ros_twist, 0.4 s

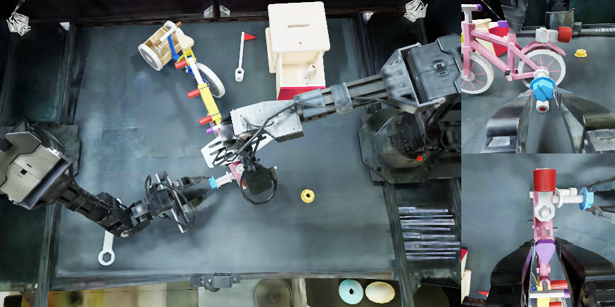R -37 -37 124, 6 4 -100, -40 92 1, 23. L -94 27 51, 40 -91 -5, -91 -40 -6, 24. Camera -290 -27 914, 30 0 -95, -3 -100 -1

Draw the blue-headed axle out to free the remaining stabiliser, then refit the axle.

right_twist: {linear: {x: 0.000, y: 0.000, z: 0.000}, angular: {x: 0.00, y: 0.00, z: 0.00}}
right_gripper: {position: 0.000}
left_twist: {linear: {x: -0.101, y: -0.037, z: 0.016}, angular: {x: 0.01, y: 0.00, z: 0.00}}
left_gripper: {position: 0.000}
